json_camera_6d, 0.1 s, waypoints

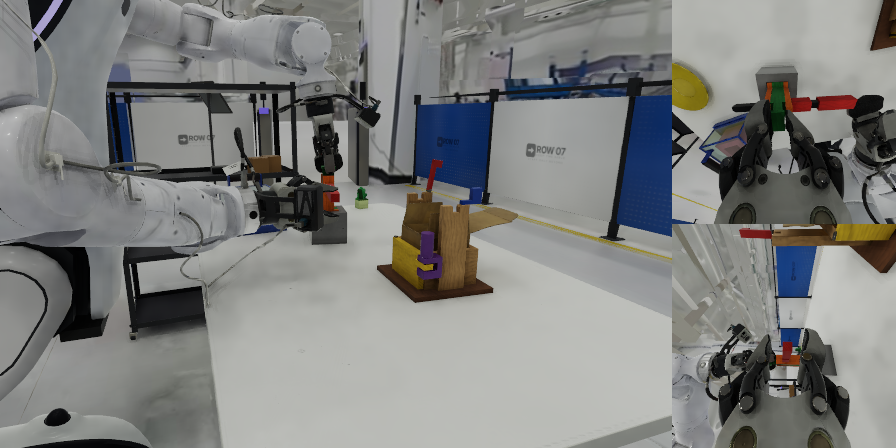R -8 -41 787, 87 -12 48, 0 97 24, 42. L -13 -117 934, 17 97 20, 12 18 -98, 15. Camera 267, 0 -97 -24
{"right": {"position": [-0.008, -0.041, 0.787], "rotation": [0.498, 0.208, -0.842, 0.004, 0.970, 0.242], "gripper": 0.042}, "left": {"position": [-0.013, -0.117, 0.934], "rotation": [0.978, -0.190, 0.087, 0.122, 0.181, -0.976], "gripper": 0.015}}

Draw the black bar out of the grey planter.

{"right": {"position": [-0.012, -0.048, 0.810], "rotation": [0.501, 0.200, -0.842, 0.005, 0.972, 0.233], "gripper": 0.042}, "left": {"position": [-0.014, -0.117, 0.934], "rotation": [0.977, -0.201, 0.078, 0.116, 0.184, -0.976], "gripper": 0.000}}
